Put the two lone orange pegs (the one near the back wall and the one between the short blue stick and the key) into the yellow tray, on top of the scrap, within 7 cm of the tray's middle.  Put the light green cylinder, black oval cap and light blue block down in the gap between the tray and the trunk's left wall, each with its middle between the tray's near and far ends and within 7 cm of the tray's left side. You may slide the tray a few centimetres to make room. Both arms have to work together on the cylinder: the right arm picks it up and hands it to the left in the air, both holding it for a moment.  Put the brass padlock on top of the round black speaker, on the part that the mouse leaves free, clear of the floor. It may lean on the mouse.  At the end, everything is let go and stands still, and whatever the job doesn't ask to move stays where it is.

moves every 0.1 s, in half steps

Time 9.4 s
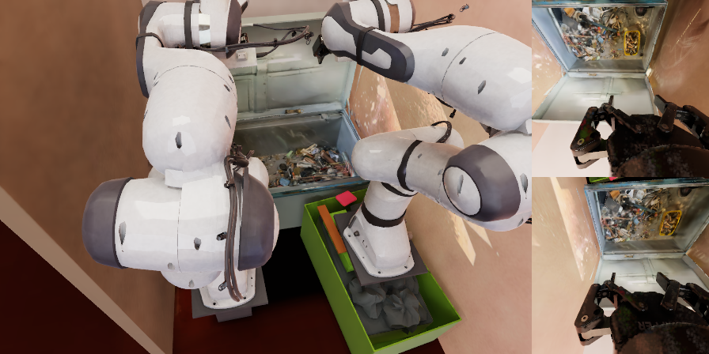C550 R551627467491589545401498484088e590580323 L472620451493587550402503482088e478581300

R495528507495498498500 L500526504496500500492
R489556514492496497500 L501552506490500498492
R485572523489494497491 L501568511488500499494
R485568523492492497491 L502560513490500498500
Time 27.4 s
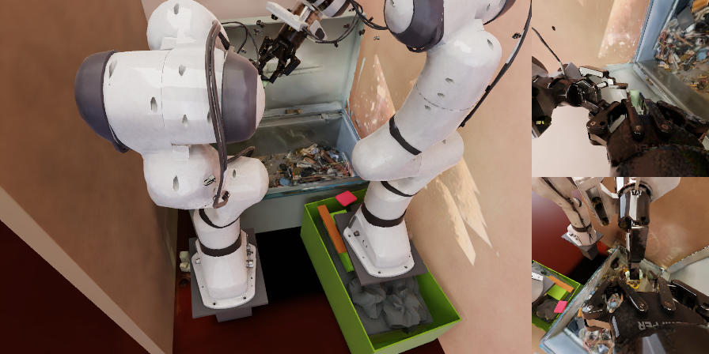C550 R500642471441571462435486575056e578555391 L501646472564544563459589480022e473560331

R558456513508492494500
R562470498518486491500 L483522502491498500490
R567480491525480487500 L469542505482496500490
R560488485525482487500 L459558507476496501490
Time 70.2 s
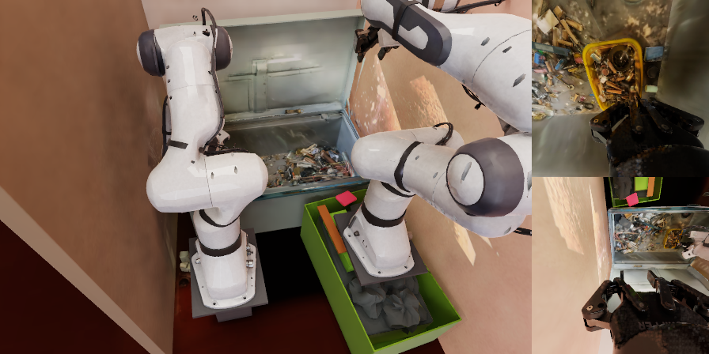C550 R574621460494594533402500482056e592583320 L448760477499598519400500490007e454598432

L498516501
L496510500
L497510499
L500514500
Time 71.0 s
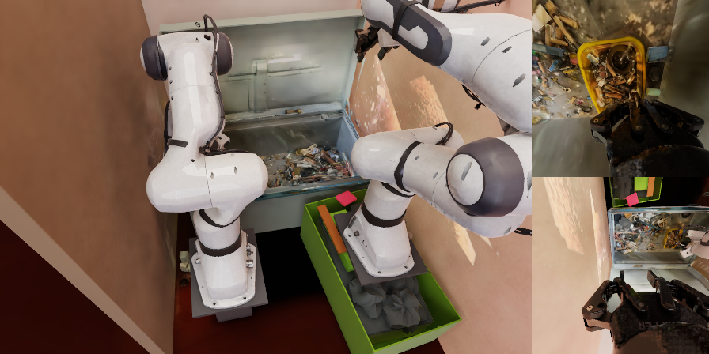C550 R574621460494594533402500482056e592583320 L448765477499598519400500490007e454603434

L500500500499498503509
hold
hold
L497498499
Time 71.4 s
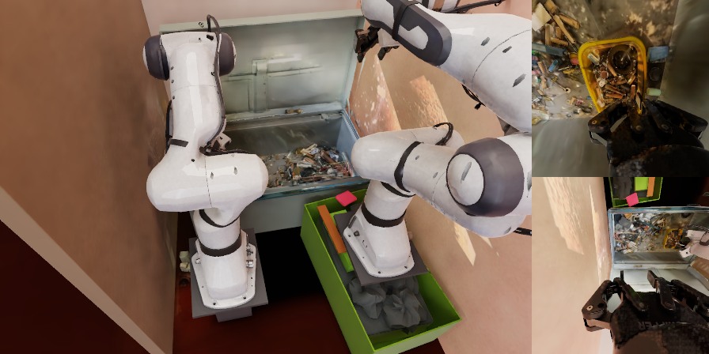C550 R574621460494594533402500482056e592583320 L448765478498598519401500490015e456603434

L497498499
hold
hold
L505476502500502500500
L513456504502504499500
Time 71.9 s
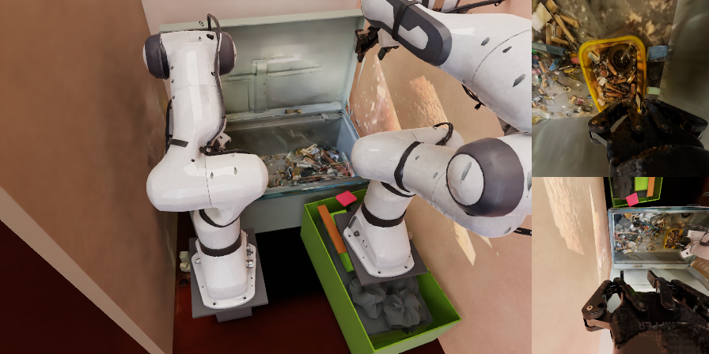C550 R574621460494594533402500482056e592583320 L449762478498598519400499490015e457602434

L539462511503512501507
L562486516504518500507
L568504519504518500505
L560502521504516500500
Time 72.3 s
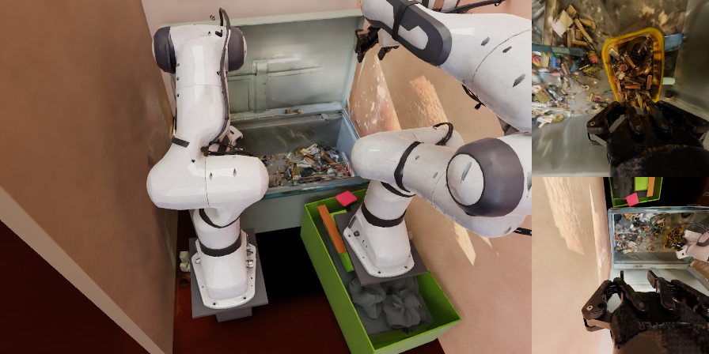C550 R574621460494594533402500482056e592583320 L460759481500598522400500501023e463599433

L555500524505518502500
L561502523507518501500
L565512521507518501500
L558520522505518502500
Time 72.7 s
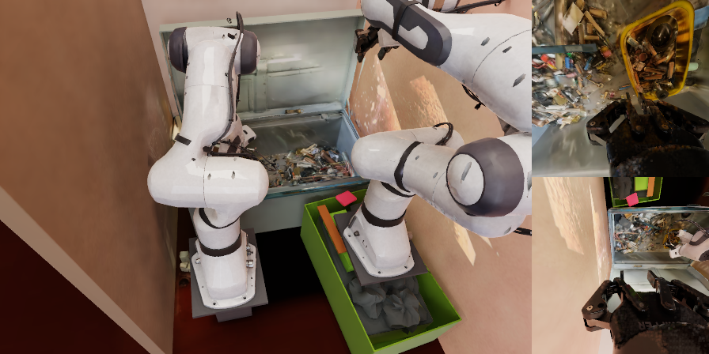C550 R574621460494594533402500482056e592583320 L472759485503597526401499515023e471601434

L555522524504518500500
L555530524504518500500
L550532519506518499500
L544534516506516499500
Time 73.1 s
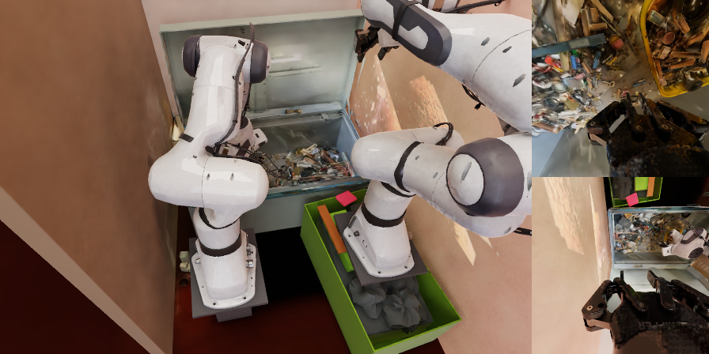C550 R574621460494594533402500482056e592583320 L485766490507596529404498529023e478608437

L530524511504512500500
L520518512503508501500
L519514511503508501500
L519516506503508501500
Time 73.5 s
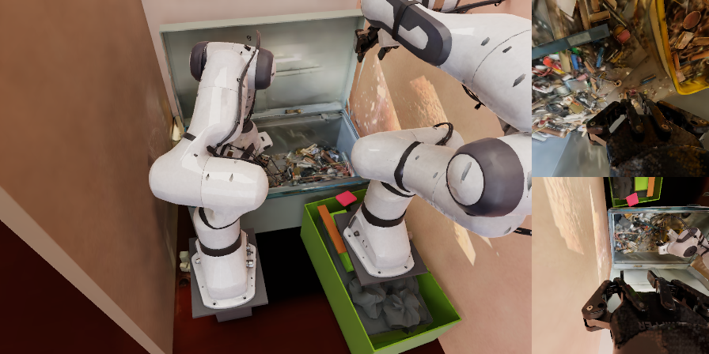C550 R574621460494594533402500482056e592583320 L491769492508595530407497536023e481613439

L514514506
L510510506502504499500e496512505
L510510506e493510504
L511510503500504500500
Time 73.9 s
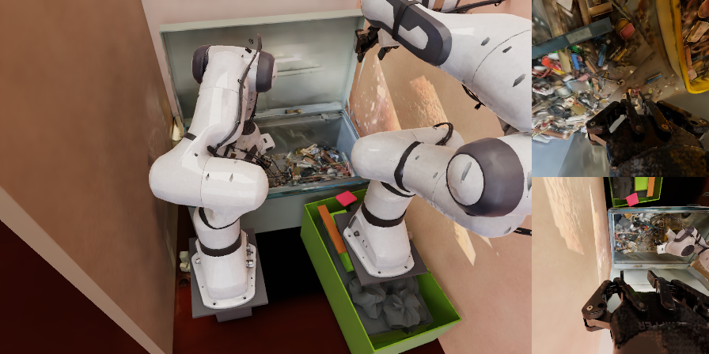C550 R574621460494594533402500482056e592583320 L493771493509595531408497538023e482615439

L511510503501504502500
L512508505502504499500
L505506502
L498504501
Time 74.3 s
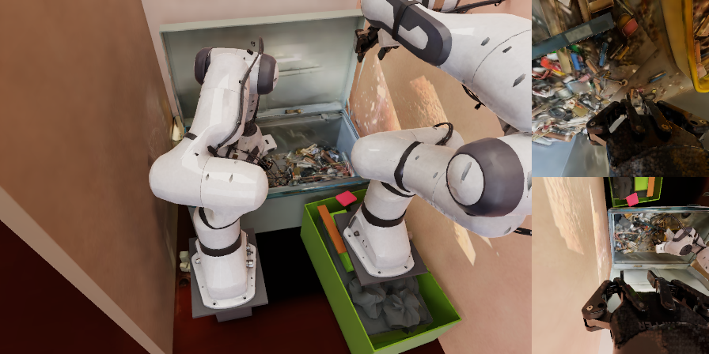C550 R574621460494594533402500482056e592583320 L495773493510595531409496540023e482617439

hold
hold
hold
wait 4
L504514507500492500500
